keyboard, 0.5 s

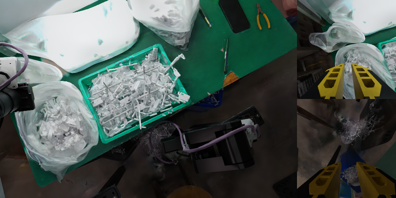R 144 908 -40, -3 100 -4, -81 0 59, 34. L -356 522 103, -27 90 34, 96 22 17, 16. Camera 749, 0 99 17, 100 0 0

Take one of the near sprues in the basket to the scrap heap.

R> d2 r74 s1 k1 e1 L> d19 r31 s32 i4 e5 l8
